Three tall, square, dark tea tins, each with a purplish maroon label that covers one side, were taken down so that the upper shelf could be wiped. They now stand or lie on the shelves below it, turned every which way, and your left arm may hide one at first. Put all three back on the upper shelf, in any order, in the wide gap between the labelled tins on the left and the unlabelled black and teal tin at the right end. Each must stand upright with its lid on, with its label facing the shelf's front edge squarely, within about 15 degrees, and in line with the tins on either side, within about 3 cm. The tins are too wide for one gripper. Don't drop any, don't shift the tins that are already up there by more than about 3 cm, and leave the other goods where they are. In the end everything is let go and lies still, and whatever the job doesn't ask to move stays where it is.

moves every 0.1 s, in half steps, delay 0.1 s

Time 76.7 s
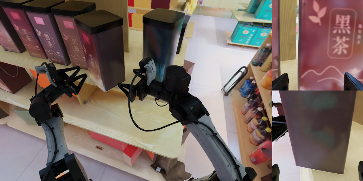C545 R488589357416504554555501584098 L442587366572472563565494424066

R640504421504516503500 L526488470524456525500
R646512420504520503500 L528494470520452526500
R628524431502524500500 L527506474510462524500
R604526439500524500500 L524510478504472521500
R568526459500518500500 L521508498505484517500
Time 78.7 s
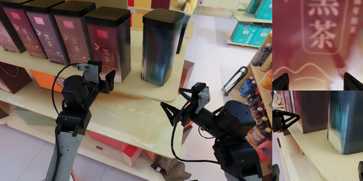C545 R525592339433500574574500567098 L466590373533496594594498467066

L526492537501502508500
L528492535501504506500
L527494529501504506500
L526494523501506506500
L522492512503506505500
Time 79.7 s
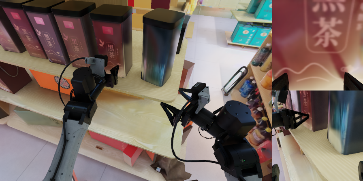C545 R525592339433500574574500567098 L468591381530499595595499470066

L518490501503508505500
L514494498501506504500
L511498496
L509498497
L506500499
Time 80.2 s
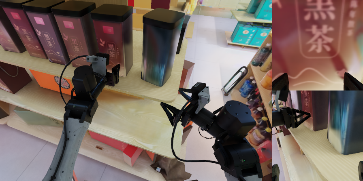C545 R525592339433500574574500567098 L470589382532498595595501468066

L502502498
hold
hold
hold
hold
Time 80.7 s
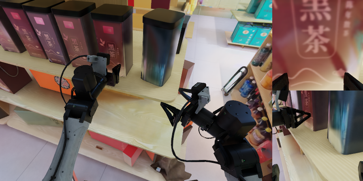C545 R525592339433500574574500567098 L470589381533499594594501467066

hold
L494502487500500498533
L489500472500500498533
L475502435500498498517
L462502402
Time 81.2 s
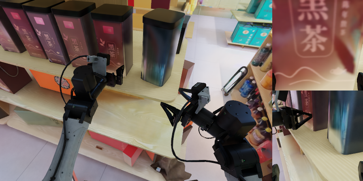C545 R525592339433500574574500567098 L470589380534499594594501466097

L454496382
L448494381
L459504412
L471514444
L485520481
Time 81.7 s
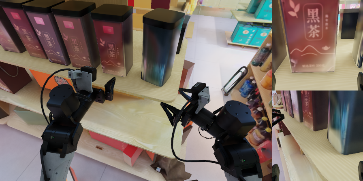C545 R525592339433500574574500567098 L463585354534494594594503466097

L490522500494498499500
L490526510492498499500
L490524512492496499500
L490524512494496499500
L490522512494496499500
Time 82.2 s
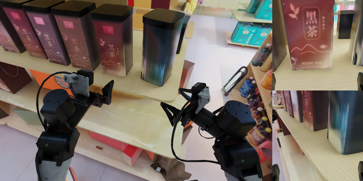C545 R525592339433500574574500567098 L462586353535496593594502465097

L490516508496496499500
L494504501
hold
hold
hold
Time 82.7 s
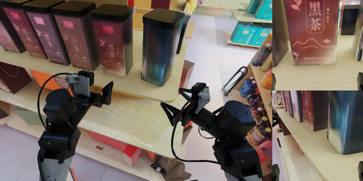C545 R525592339433500574574500567098 L461589355534498594594502466097

hold
hold
hold
hold
hold
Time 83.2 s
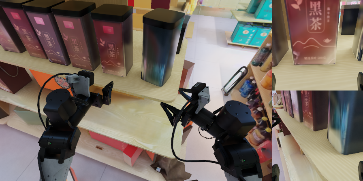C545 R525592339433500574574500567098 L461589355534498594594502466097

hold
hold
hold
hold
hold
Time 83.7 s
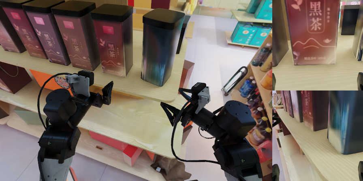C545 R525592339433500574574500567098 L461589355534498594594502466097

hold
hold
